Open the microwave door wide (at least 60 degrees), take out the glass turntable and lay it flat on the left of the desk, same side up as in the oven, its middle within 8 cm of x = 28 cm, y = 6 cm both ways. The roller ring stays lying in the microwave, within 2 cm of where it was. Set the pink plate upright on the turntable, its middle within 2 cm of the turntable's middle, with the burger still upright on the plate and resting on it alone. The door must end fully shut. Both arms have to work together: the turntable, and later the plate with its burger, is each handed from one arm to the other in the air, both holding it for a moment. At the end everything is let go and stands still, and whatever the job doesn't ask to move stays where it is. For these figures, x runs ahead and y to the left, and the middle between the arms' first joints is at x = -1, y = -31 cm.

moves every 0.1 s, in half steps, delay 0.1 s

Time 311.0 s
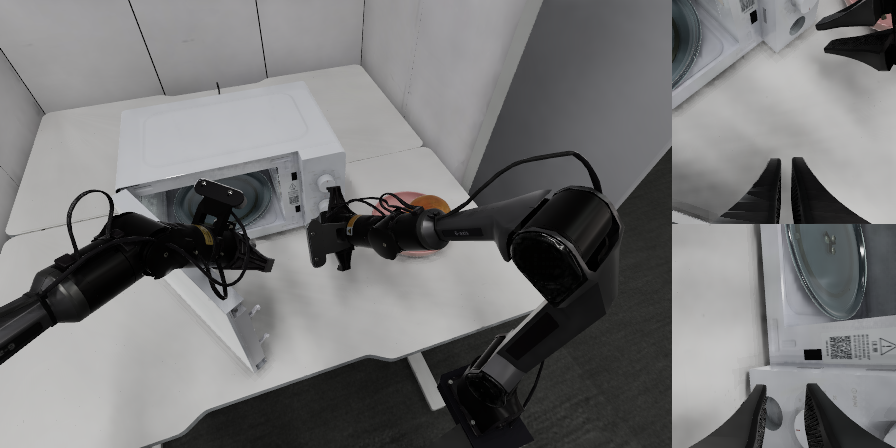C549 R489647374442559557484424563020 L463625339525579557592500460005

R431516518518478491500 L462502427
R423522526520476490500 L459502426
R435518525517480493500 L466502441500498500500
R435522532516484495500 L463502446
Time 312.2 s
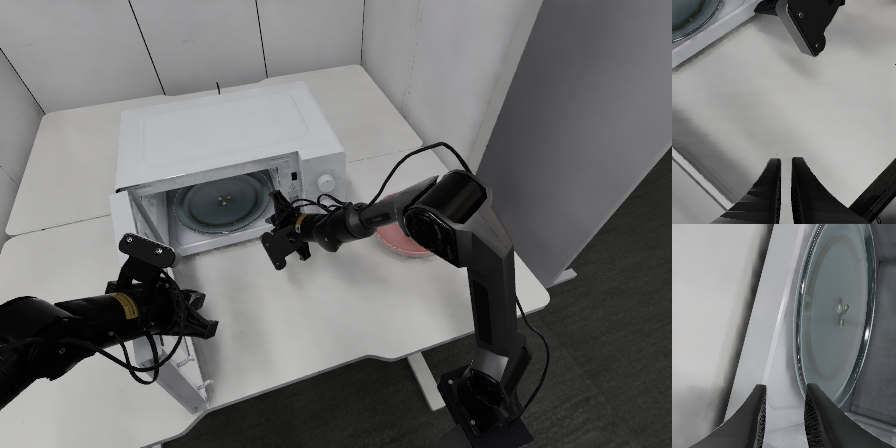C549 R463659386437556554463417542020 L449623317524577560593500463005

R465510523509494499500 L474512477495494503500
R469512517507494498500 L476512478495494503500
R474510515507494498500 L479512481495496503500
R477510512507494498500 L481512481495496503500
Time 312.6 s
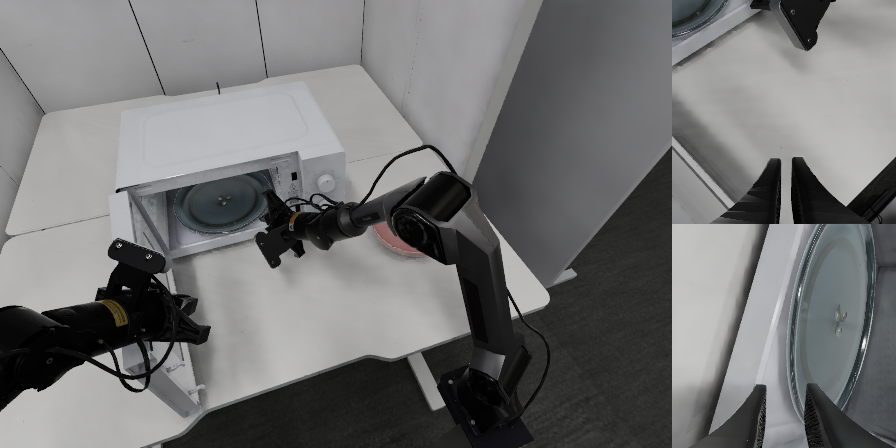C549 R459661389436555554461416538020 L447623315523577560594500465005

R479510512507496498500 L480512483495496503500
R477508512507496498500 L480512483495496503500
R477508512507496498500 L480512483495496503500
R484504510 L484512484
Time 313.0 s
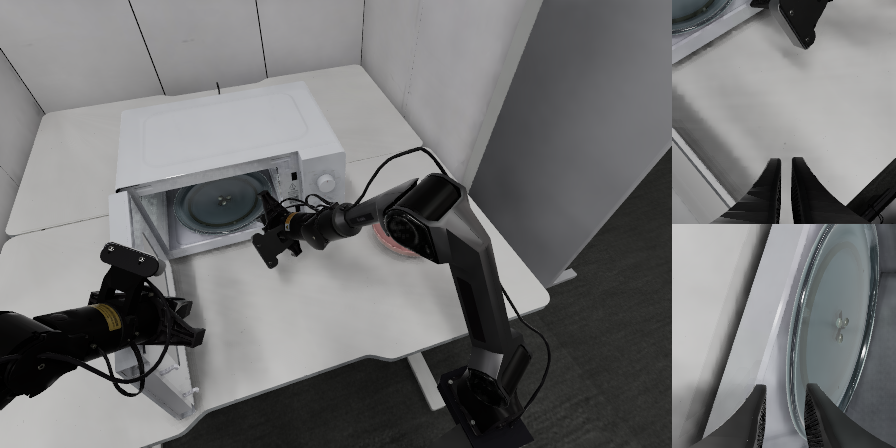C549 R457662390435554554459416535020 L445623314522577561594500467005

R489504507 L488512486
R492502504 L491512489
R492502504 L491510489
R492502504 L491510489
R492502504 L491510489
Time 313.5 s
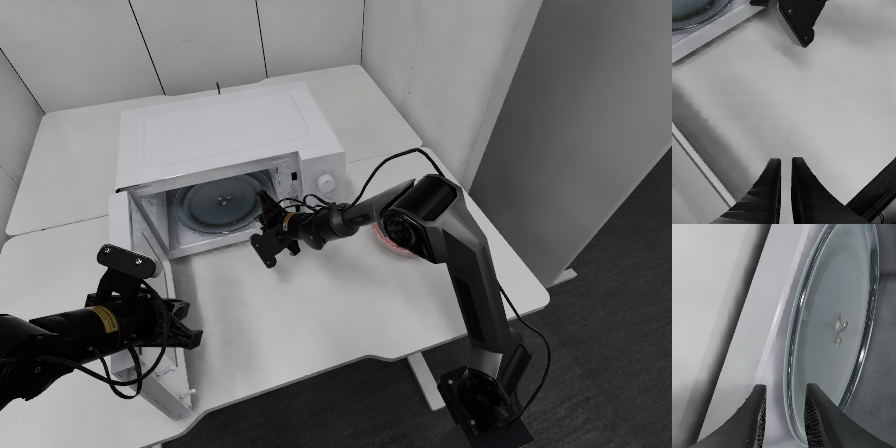C549 R456662391435554554458416534020 L444623314521577560594500467005

R494500504 L492510491
R497500503 L496508494
L497506497
hold
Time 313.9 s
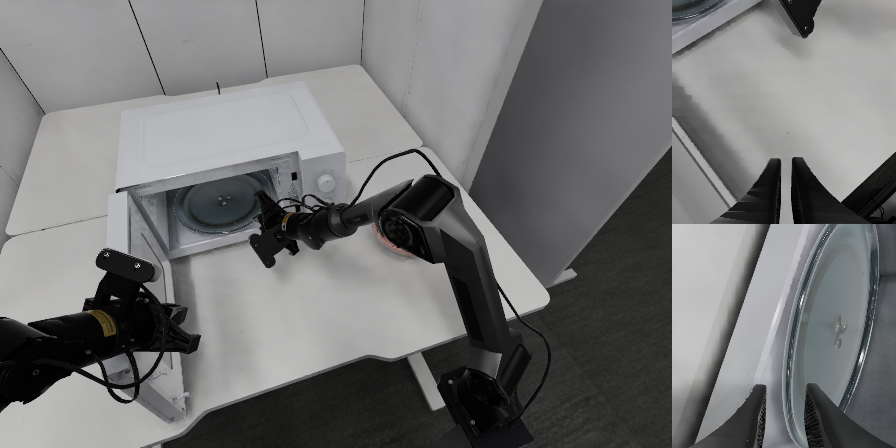C549 R455663391435554554458416534020 L444625312520578559594500467005

hold
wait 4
R493510510
R484520518
R483526520
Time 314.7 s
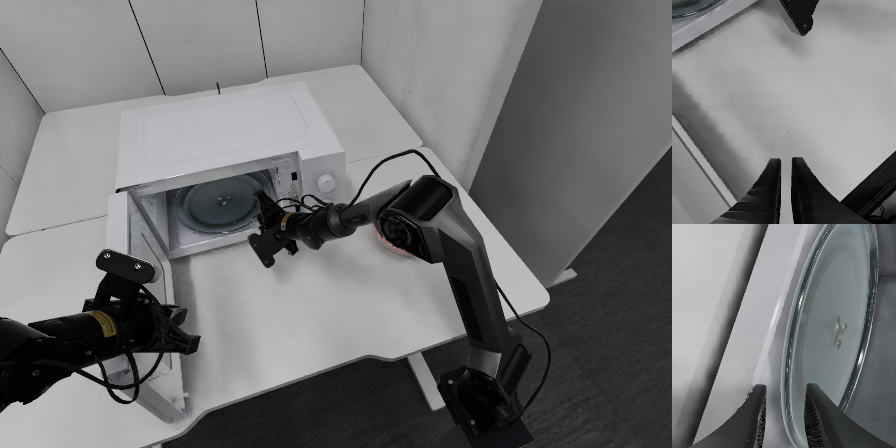C549 R454664392435553554459415533020 L443625312520578559595500467005

R484528516
R488522511
R491516510
R491516508
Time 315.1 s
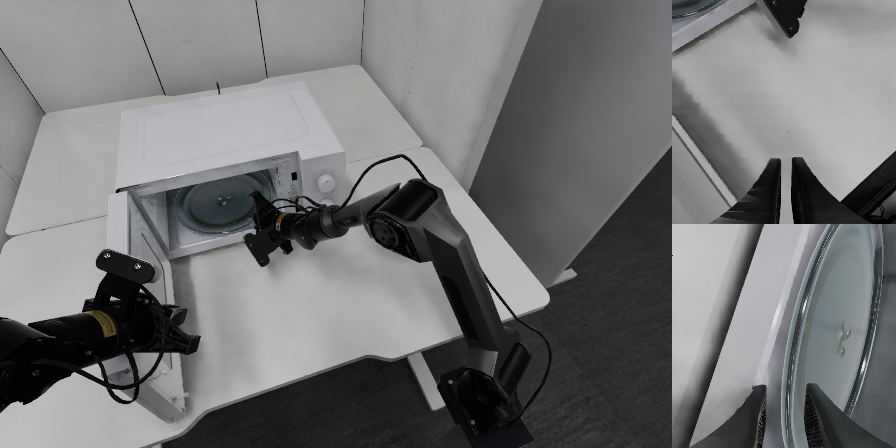C549 R451666395434552555460414533020 L443625312520578559595500467005

R491516508
R494516506495500496500
R494516504495500496500
R499518502496500494495
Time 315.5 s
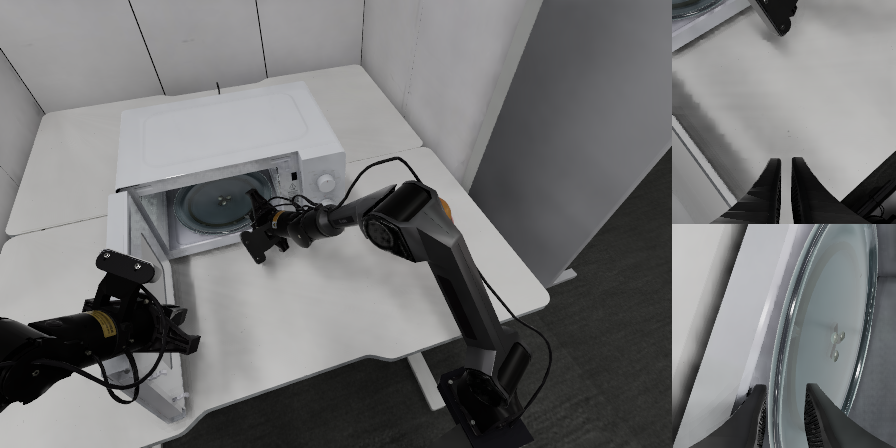C549 R448666397434551555461414533020 L443625312520578559595500467005

R502518501496500494495
R503516499496500494492
R503514499497500495494
R504512499497500497486
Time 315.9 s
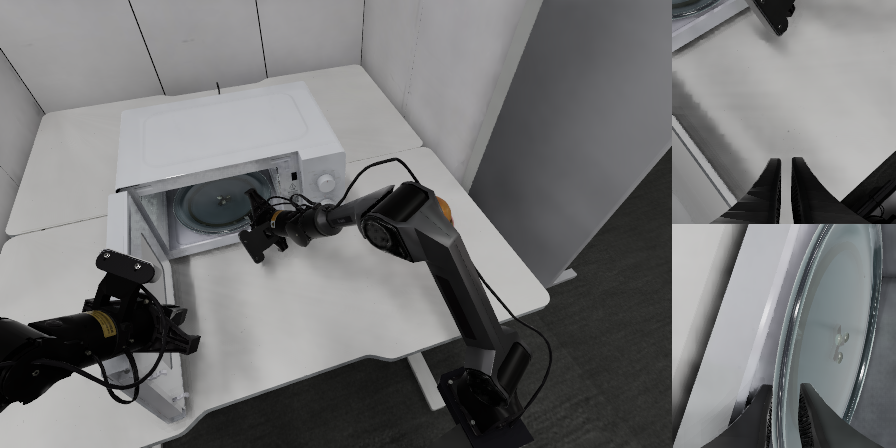C549 R448667397434552555460415533011 L443625312520578559595500467005

R504510499497500497489
R503506499499500497494
R503506499499500497494
R503506499499500497494
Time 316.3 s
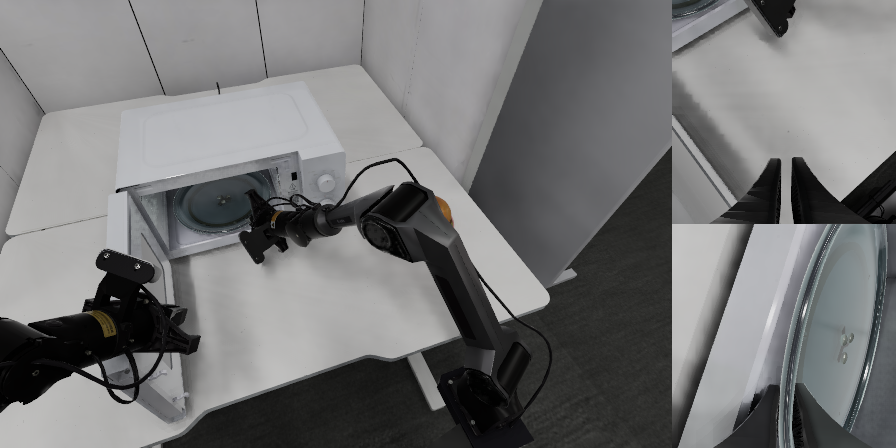C549 R448667397435553554460415534006 L443625312520578559595500467005

R503492499500500500494
R503476499503500503494
R502462501504500506494
R502450501506500508494
R502438501509500511494
R499426502511500512494
R498428506511500512495
R494434506513500512495
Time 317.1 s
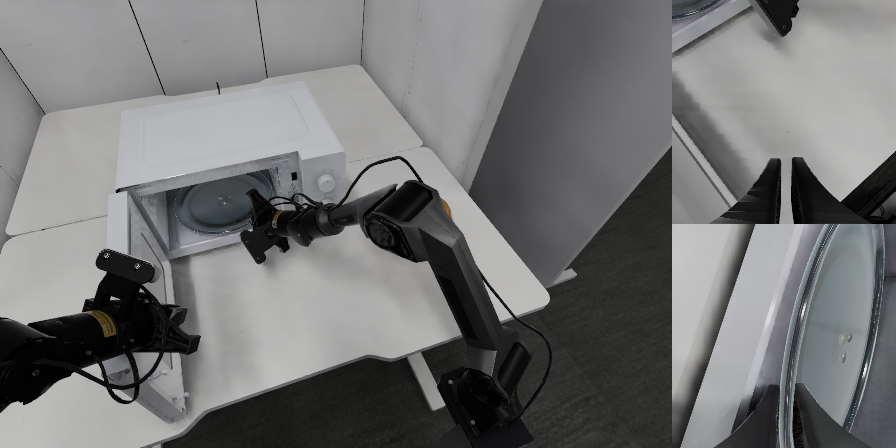C549 R450666396435554554459416535006 L443625312520578559595500467005

R491436508513500512495
R491436510513500512495
R491436510512500514495
R491436510512500514495
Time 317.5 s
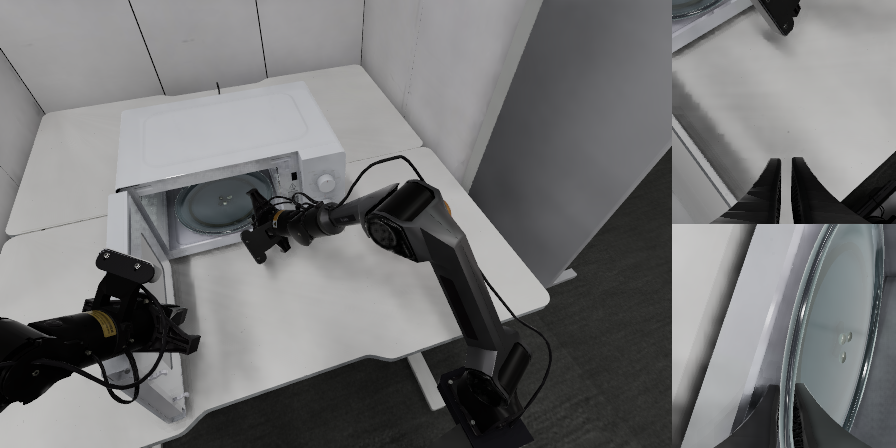C549 R450666395435554554459416535006 L443625312520578559595500467005

R488440511512500514495
R488444513513500512495
R486448512511500512495
R486452512511500512495
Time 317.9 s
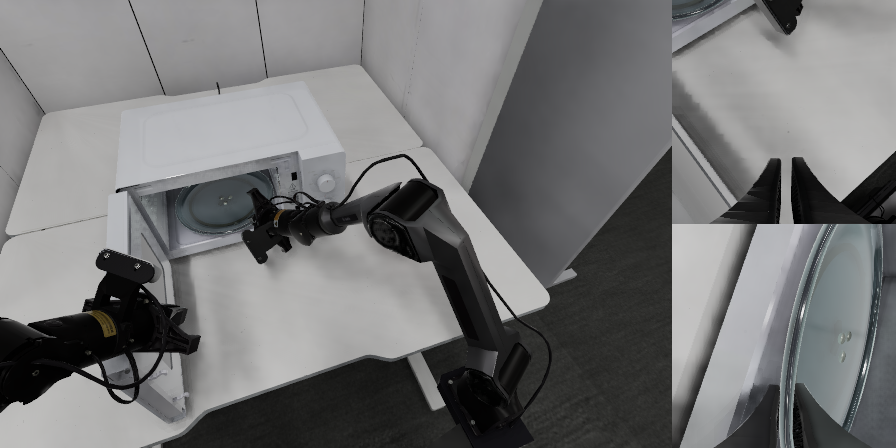C549 R451664395435553554459415533006 L443625312520578559595500467005

R488462511507500511495
R491474508506500508495
R494486504
R497496503
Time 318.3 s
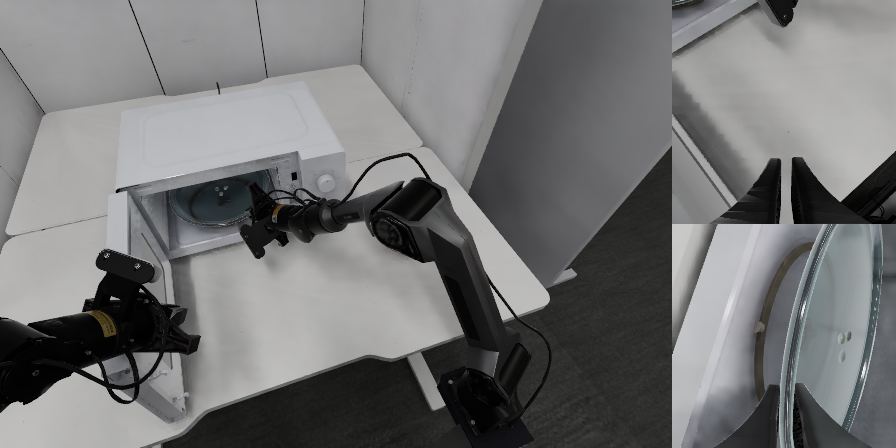C549 R449659396433548556463412530006 L443625312520578559595500467005

hold
hold
R500504500
R500504500
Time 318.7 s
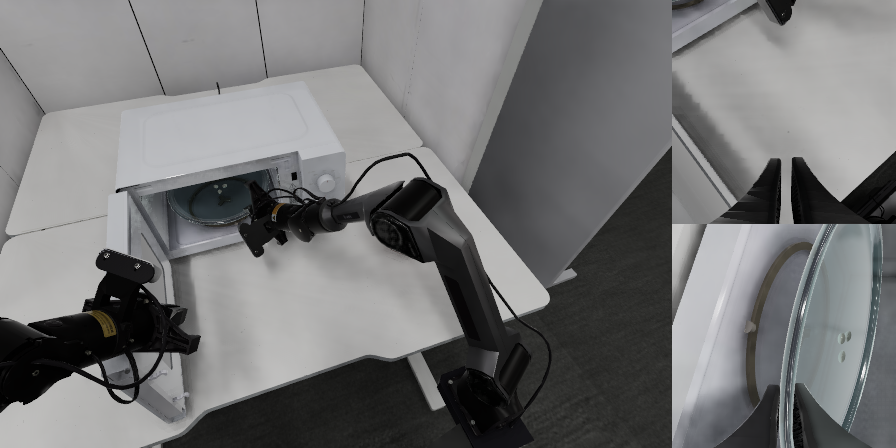C549 R449659396432547556464412530006 L443625312520578559595500467005

R502504501
R510498474498498499495
R520492450498496499495
R524488438498494499495 L498470493502494492525
R520484437498494499495 L494440487505486485525
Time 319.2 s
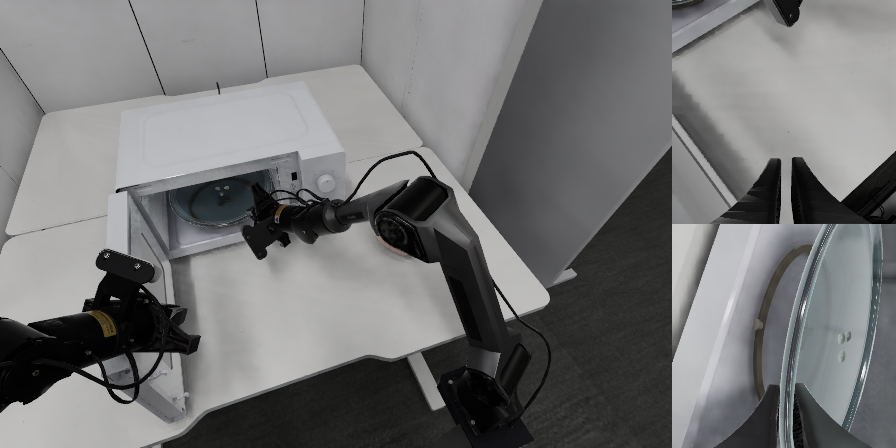C549 R452658392432548555463412531006 L443624313521578560595500467016

R517484440500494500495 L490420480506482481514
R512488456 L492442480501484484500
R521486448500494500495 L493450483499482483500
R531484436498494499495 L494452486497480478500
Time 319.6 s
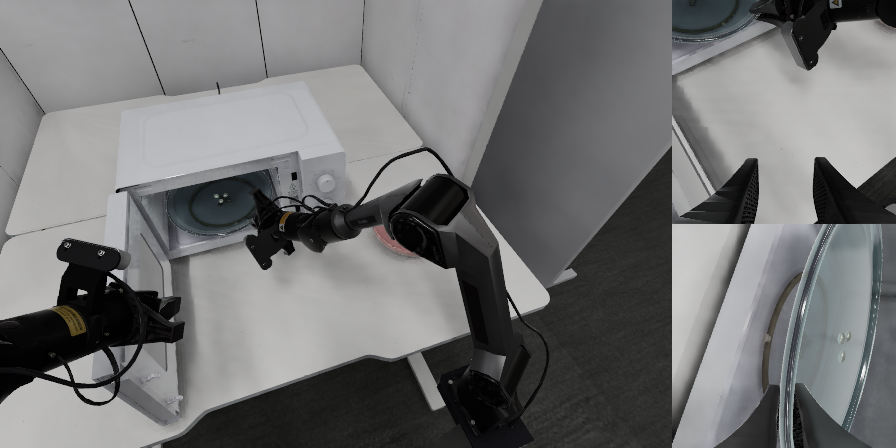C549 R454655385430548553462412529006 L443613311523573565596492475029

R535484431498494499495 L496450486497480476500
R536484426498492499495 L499460491497480476500
R540484422499492497495 L504472495494478473500
R538486428499492497495 L505482497494480473500
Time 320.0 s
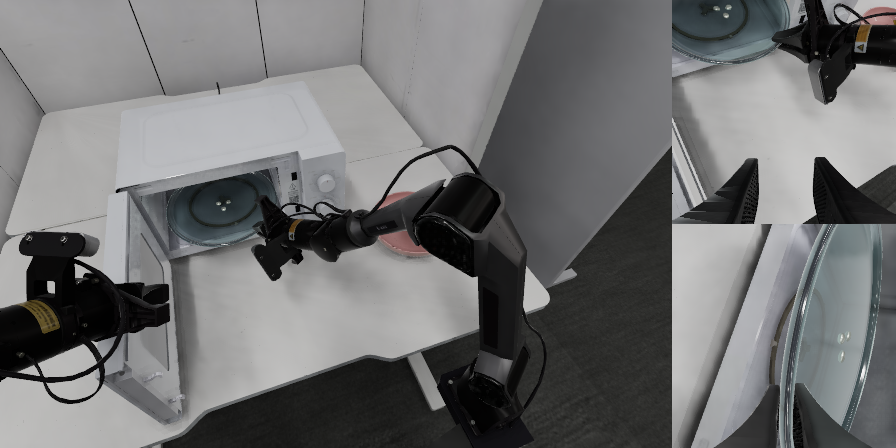C549 R460650374428548550460412528006 L442604310524568569597479487029

R542486427499492497495 L506486500492478472500
R547488427499492497495 L510488503492478472500
R547490433499492497495 L509488505494480473500
R550492434499492497495 L510488507494482473500
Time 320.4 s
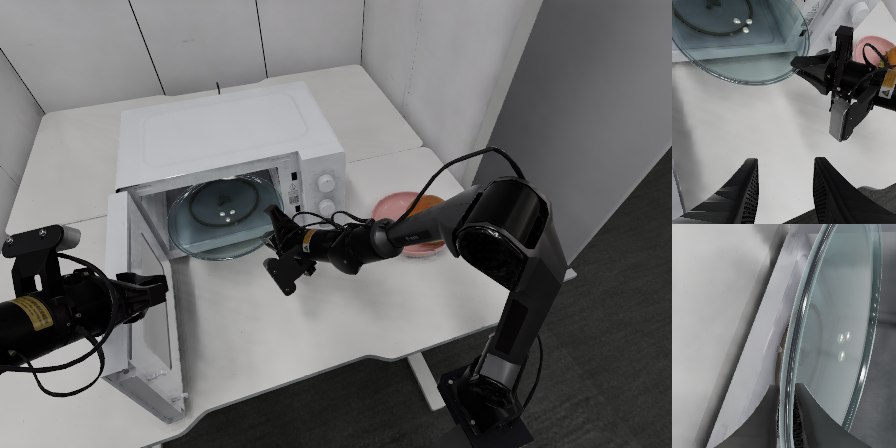C549 R467645363426548547459412526006 L443601311526567570593464501029

R555494434497494497495 L512486510495482471500
R552498435497494497495 L512486510496482472500
R555498434497492495495 L513486511495480469500
R559500433496492494495 L513486512493480468500
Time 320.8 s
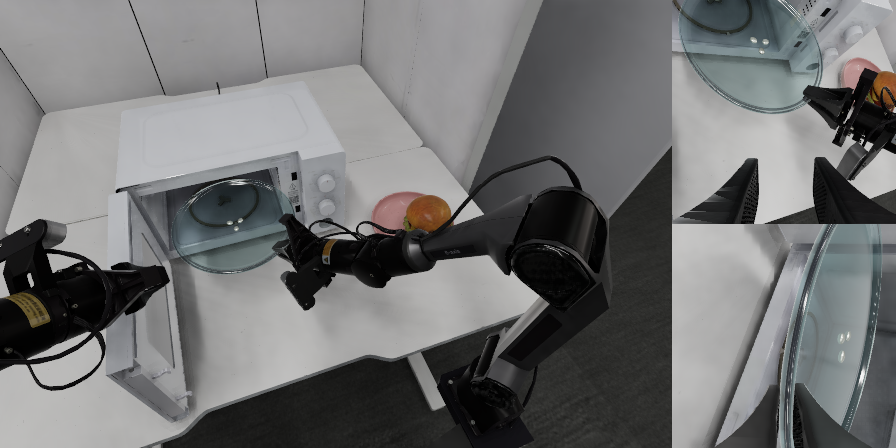C549 R475641354424547545460412524006 L444599312528564572587451510029

R557502439496494492495 L512486510495482471500
R552488443496494492495 L512484510495482471500
R548472448496494492495 L513486511493482468500
R543468459496494492495 L515488511493484470500
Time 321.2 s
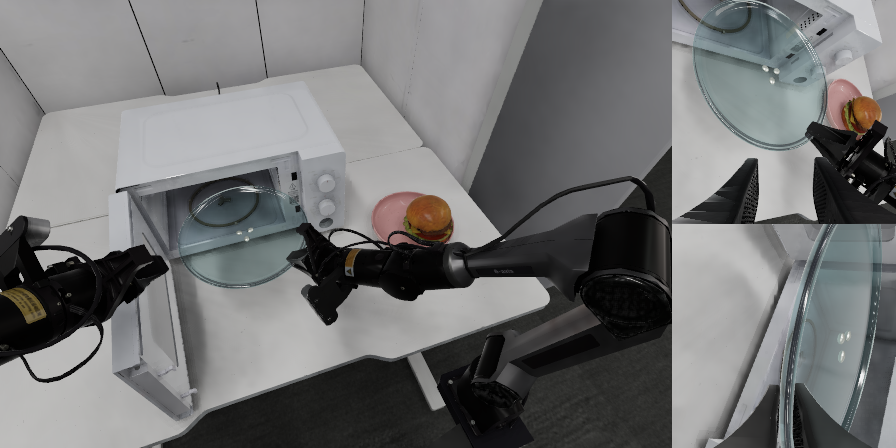C549 R483635345423547542458412522006 L444595313529560574576438520029

R533458471496496494495 L517490514493484470500
R521450479494498494495 L517490514493484470500
R512448487496498492495 L517492514492486472500
R509436492497498495495 L515492513492484472500
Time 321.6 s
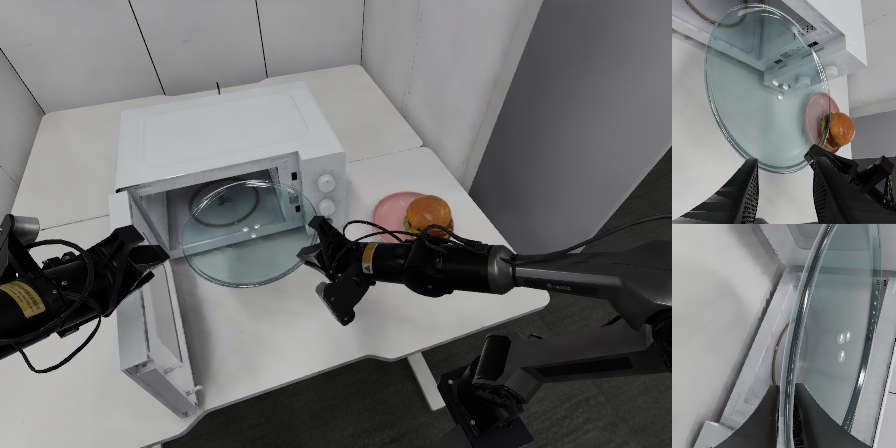C549 R488625342423548542457412522006 L445593315531557576562427529029

R506430494 L515490513491484470500
R504436493495496496495 L515490511491486470500
R505434491495498496495 L515490513492486472500
R504436493495498496495 L515492513492486472500
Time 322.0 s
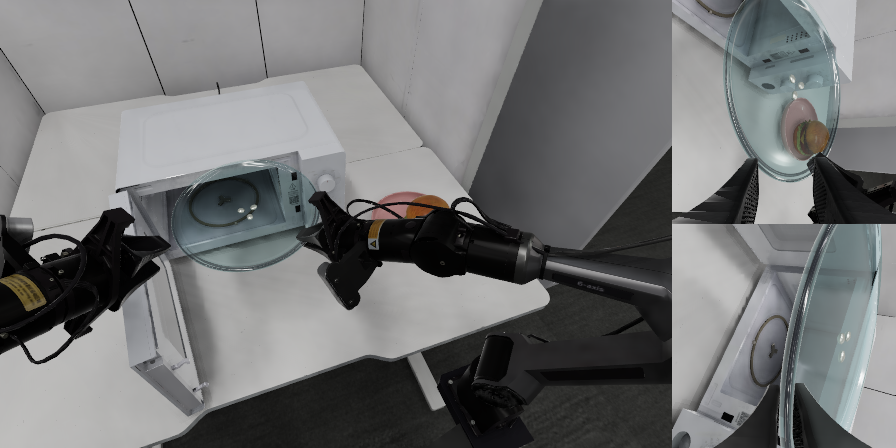C549 R488611341422548541457412521006 L447590316533555577548420536029

R506442494495500496495 L513494512492486472500
R504464495497498495495 L512498510493490481500
R501472496496498494495 L512498510494494486500
R499478496496498494495 L512498510494494486500
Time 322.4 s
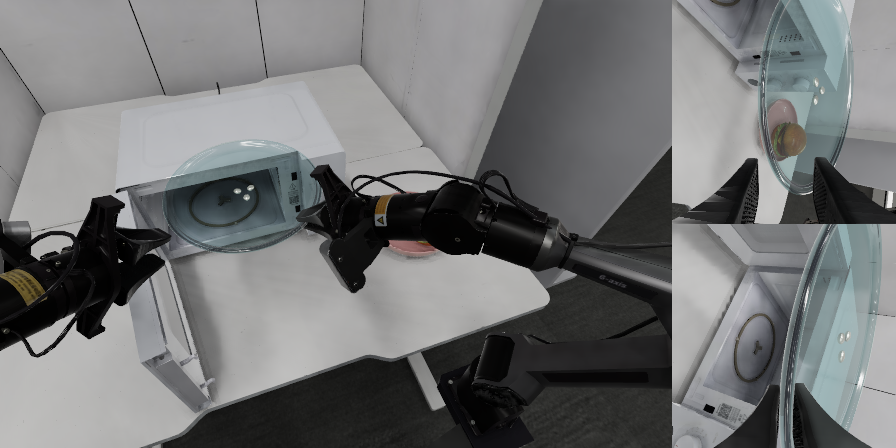C549 R489601341422548541458412522006 L448589317535552578534416542029

R501480498497498495495 L510498509494494487500
R499482497 L510500509495494488500
R498486499 L508502509495496490500
R497490497 L508502507496498492500
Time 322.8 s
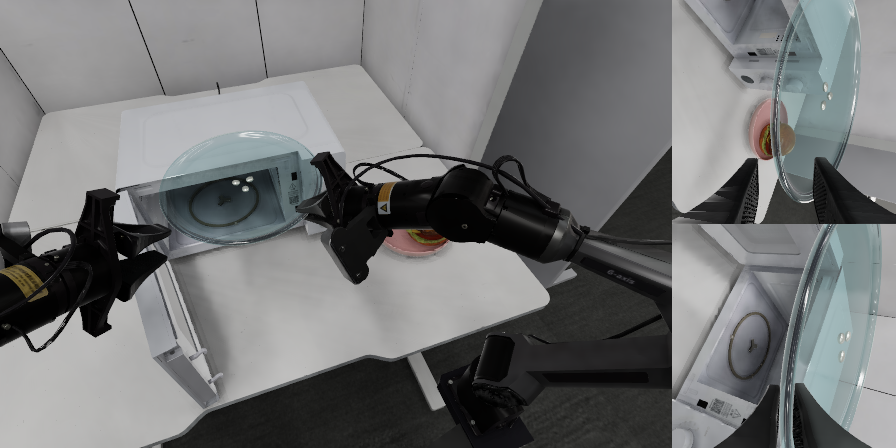C549 R490596341422548541457412522006 L448588318536551578526414544029

R497492497 L508504507496498494500
R496492499497500495495 L508502507496498492500
R496492499496498494495 L508502509496498492500
R496498499 L508504507496498494500
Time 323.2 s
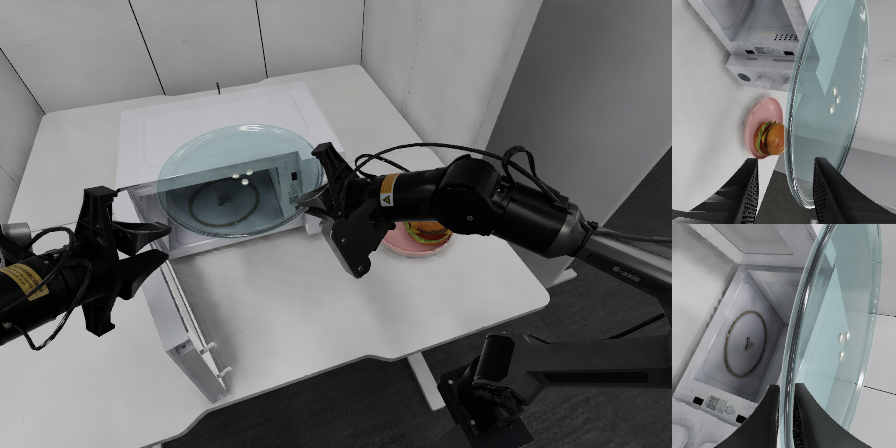C549 R490593341422548541457412522006 L449587318536550579523414545029

R494506498 L506504506
R492514498495498496495 L504506506
R492516499495500496495 L504506506
R492514499 L504508506
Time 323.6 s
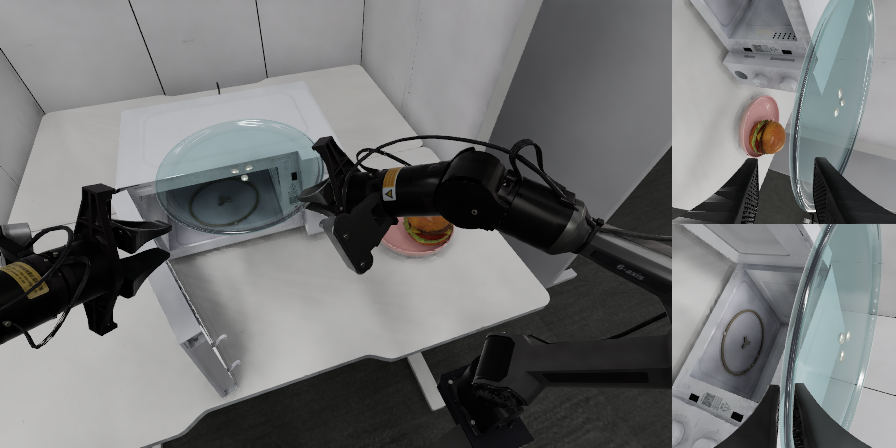C549 R491592340422548541457412521006 L449587318536550578521414546029

R492514499 L503506503
R492514499 L503504503
R494512500 L502500501
R496508499
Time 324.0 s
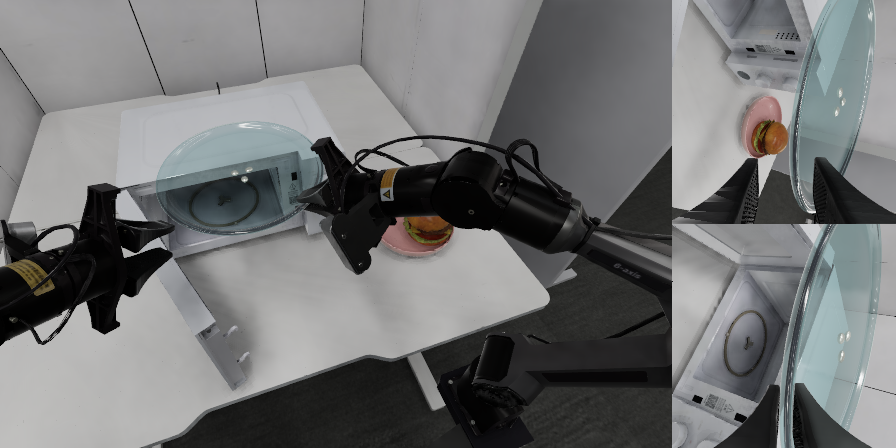C549 R490593341423549540456413523006 L449588319536551578521414547029

hold
hold
hold
hold
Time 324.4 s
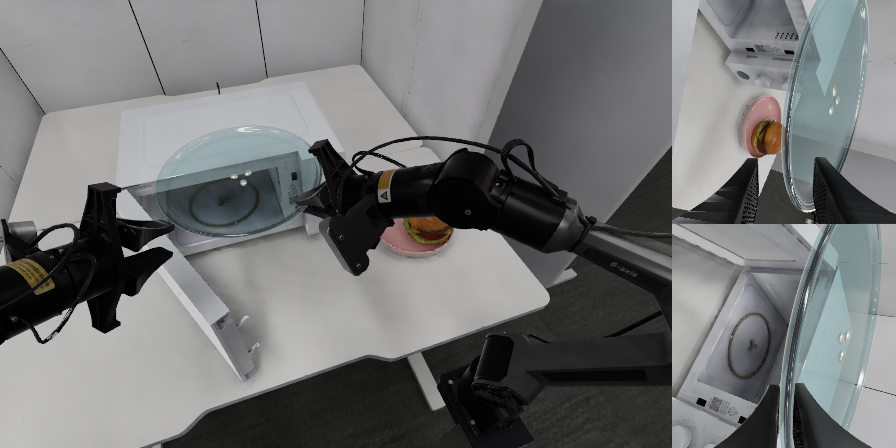C549 R490593340423550540456413524006 L449587319536551578521414547029

hold
hold
hold
hold
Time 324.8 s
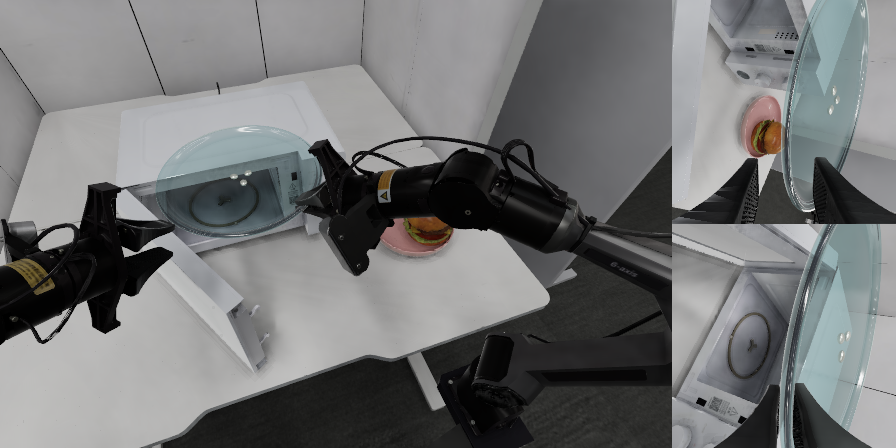C549 R490593340423550540456413523006 L449587319536551578521414547029

hold
hold
hold
hold
